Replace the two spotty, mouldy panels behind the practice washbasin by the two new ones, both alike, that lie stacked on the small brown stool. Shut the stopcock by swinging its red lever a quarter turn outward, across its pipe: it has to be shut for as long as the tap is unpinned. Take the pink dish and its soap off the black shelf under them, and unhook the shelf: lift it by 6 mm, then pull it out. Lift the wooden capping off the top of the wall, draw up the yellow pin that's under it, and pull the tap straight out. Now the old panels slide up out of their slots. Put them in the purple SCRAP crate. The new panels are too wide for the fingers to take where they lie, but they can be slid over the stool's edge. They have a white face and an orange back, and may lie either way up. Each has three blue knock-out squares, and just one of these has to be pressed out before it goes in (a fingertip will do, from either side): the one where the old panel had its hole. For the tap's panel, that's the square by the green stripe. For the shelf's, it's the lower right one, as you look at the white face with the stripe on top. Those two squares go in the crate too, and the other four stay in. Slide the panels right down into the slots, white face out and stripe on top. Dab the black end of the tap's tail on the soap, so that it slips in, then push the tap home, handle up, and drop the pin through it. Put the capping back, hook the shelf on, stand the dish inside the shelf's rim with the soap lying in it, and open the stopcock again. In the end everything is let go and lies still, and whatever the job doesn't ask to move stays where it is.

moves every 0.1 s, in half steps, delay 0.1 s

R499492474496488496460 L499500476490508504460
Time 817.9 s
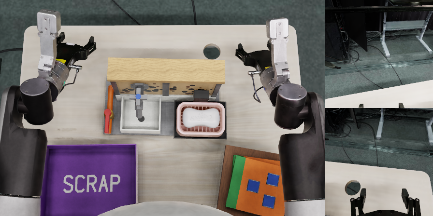C576 R559747354491560579599500512070e572704221 L445739356515557581599497483070e427701225

R497486446494476490460 L500502450478514509460
R503484432493470486460 L497498442477516511470
R502486426491468486478 L499498440477518511488
R504490450494480490490 L498498460484512509500
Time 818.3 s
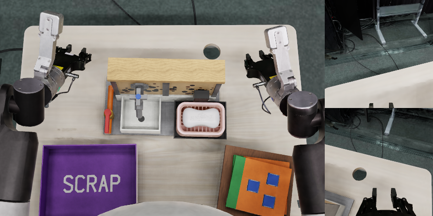C576 R558743342480565573595495531020e581701215 L445740345519571568596500473029e421700224

R504490450494480490500 L498498462484512509500
R495486436492472490500 L501500448476516509500
R504490452494480490500 L498494464484512509500
R502492450494478490500 L499494474490508506500
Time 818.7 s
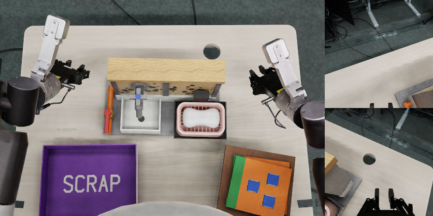C576 R557740333474569567589491544019e591697211 L445740337520579557594501465028e414697224

R497486436491470488500 L502500466486510505500
R504490452496480490500 L501498476490508504500
R504490452496480490500 L495498476490506508500
R499486436492472490500 L498498466486508509500
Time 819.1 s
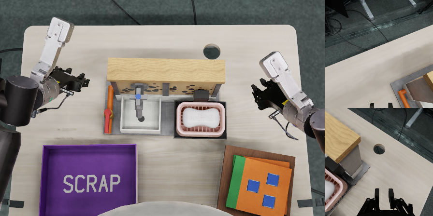C576 R556738321467574558579488560019e602689207 L446740330522585548592499460028e405691227

R504488454494480490500 L491498474490508510500
R500490454494478490500 L495498474489506511500
R491488438491468488500 L508502460482504507500
R483490441491466484500 L508500458483500511500
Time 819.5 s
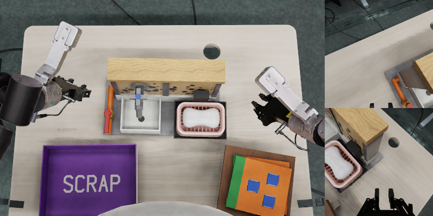C576 R555735310462580547565487575019e610681206 L447741322519591537590500456028e394682233

R473496447491466484500 L518500455482496509500e484466535
R460500460491464486500 L528502463484492507500e505492526
R453504472493464486500 L529504471488486507500
R441506485493466488500 L541506474490484502500
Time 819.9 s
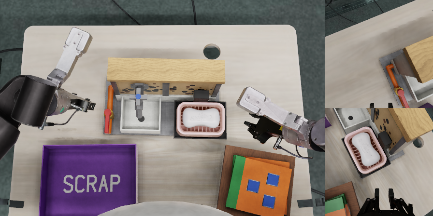C576 R548736300460586531543487590019e615674213 L451742314511596528593500464028e392677238

R434508493493466488500 L541506478492482500500e513500525
R456502504498480492500 L527504487496488500500e497482526
R456502506498482494500 L516500493498492504500
R452510498494478492500 L518502491496488504500
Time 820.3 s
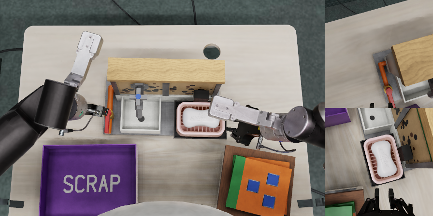C576 R538738298462590520525489596019e613676224 L456743311507597524597500474028e395678242

R448506503496480494500 L527504489496488500500
R470500505500490496500 L516502493498494500500e493478524
R476502503498490496500 L512502493498496500500e487468527
R476506499498488496500 L504500498500494502500
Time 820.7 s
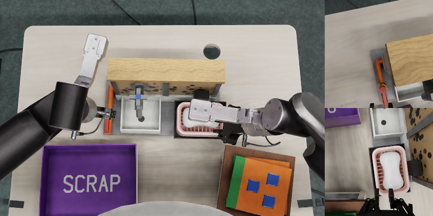C576 R531740297464592513514492599019e609678232 L460743309505597522598500480028e397677245

R474502503498490498500 L510500496498494502500
R480502501498492498500e493492530 L512500493e499480520
R482502503500492498500e497488528 L510500496498496500500e493472524
R488502503500492496500 L502500500
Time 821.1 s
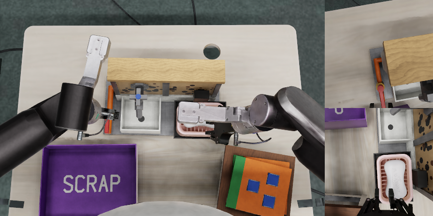C576 R526740297464593509508493599019e607678237 L462744308504598521599500484028e396674248

R488502503500494496500 L504500500500496500500
R484502501500494498500 L506502498
R488502501498494498500 L506502496498496500500e497474522
R494500500e501490516 L504502496e495474520
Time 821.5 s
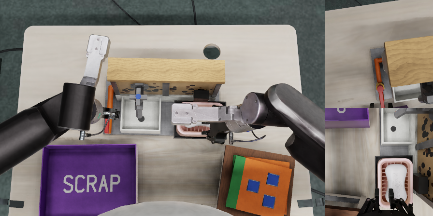C576 R524741297466594507503494600019e606677241 L464744307504598520599499487028e396672251

Re504490510 L494496504
R504500504
hold
hold
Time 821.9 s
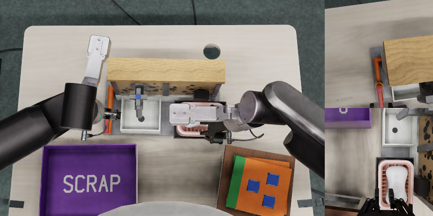C576 R523741297466594506502494600019e606676242 L463744307503598521599500487028e396670252

hold
R498512492 L500528496500496500500
R495522486502502500500 L500552492500492502500
R495520482 L501544488498494502500
R495524488 L504534492500496500500e502498506
R498528496 L502536496502496498500e502494508
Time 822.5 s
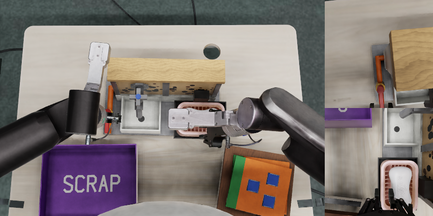C576 R523745296466594508503493600019e606678240 L463752306502598521600500492028e397672252

R498528496 L496534498500496500500
R498524496 L496526498
R498518496 L502522498
R498516496 L502520496500498500500
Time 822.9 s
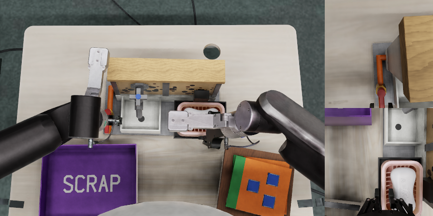C576 R523749295466594508503493600019e605679239 L463757306501598521600500494028e397672252

R498514498 L502518496
R498514496 L504518496e504494510
R498512496 L502518498e505492512
R498512496 L500512502500498502500
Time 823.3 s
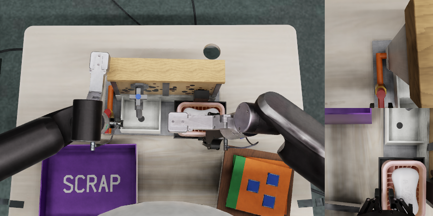C576 R523752295466594508503493600019e605680239 L463761305501598521600500495028e398672253

R498508498 L502508502
R498504498 L502504500
R498504498
hold
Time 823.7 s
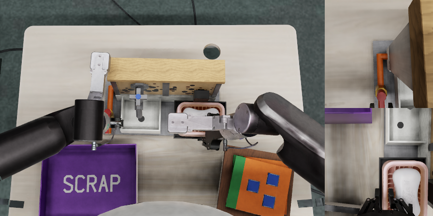C576 R523753295466594508503493600018e604680239 L463762305500598521600501496028e399672254

hold
hold
hold
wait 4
R500498500500500500482 L502500500500500500478
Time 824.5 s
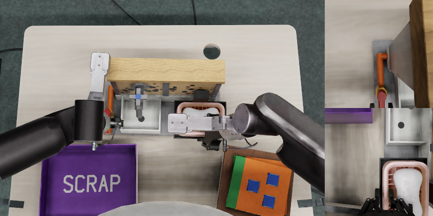C576 R523753295466594507503493600018e604680239 L463762305500598521600501496028e399672254

R500498500500500500482 L502500500500502500478
R500498500500500500491 L502500500500502500487
R500498500500500500492 L500498500
R500484502498500500492 L496498500500516500500
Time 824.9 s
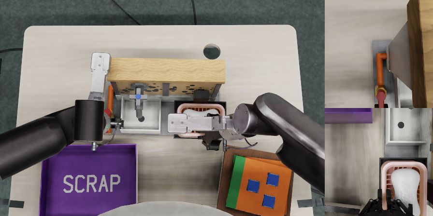C576 R523753295466594508503493600008e604680239 L463762305500598521600501496010e398672254

R500468504498500500492 L492500500500532500500
R483460489 L490500500500538500500
R469458471 L490498502500538500490
R458474454 L492498502500534500490
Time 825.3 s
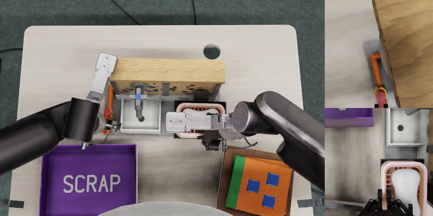C576 R520747292467594507503494600008e604680240 L461762305506598521595501470010e396669254

R451490448498500502492 L492498502500530500490
R456498450 L494498502500524500490
R464498458 L492498502498528500490
R470498461 L492498504498536500490
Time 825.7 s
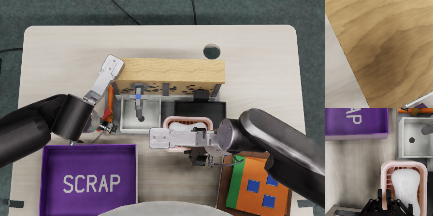C576 R512745283466594506504495600008e602682239 L460762306510598519587501450010e394665255

R470498457 L492498504500538500490
R470498457 L492498506500536500490
R472500457498500500492 L492498506500536500490
R474502457 L492498506500538500490
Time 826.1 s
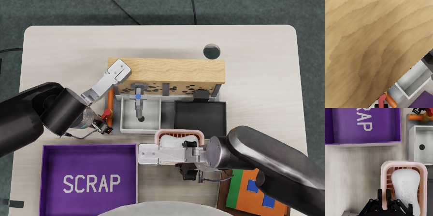C576 R507745275467594506504495600008e600685237 L458762307515598515569500428010e393660257

R476516463 L492498508500538500490
R480528469 L494498508500538502490
R489540481 L494498508500538502490
R494544490 L494498508500538500490
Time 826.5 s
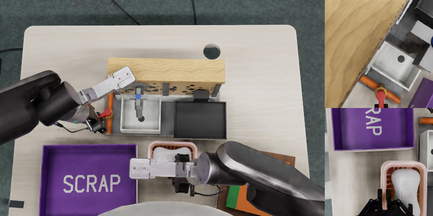C576 R503750269466594506504495600008e598688234 L457762309519598511546501411010e394654262

R498544496 L496498510500538500490
R498542496e487518473 L496498510500538502490
R500540498e487518475 L496498508500534502490
R498534494 L498498508500530500490
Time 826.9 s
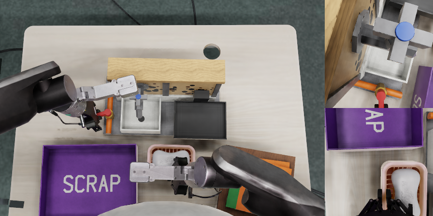C576 R503759269467594505503496600008e596691230 L457762310521598505521501402010e397649266

R498526500 L498498506500524500490
R498512502 L500498504500512502490
R498510502 L500498504500510502490
R498512504 L500498504500512500490
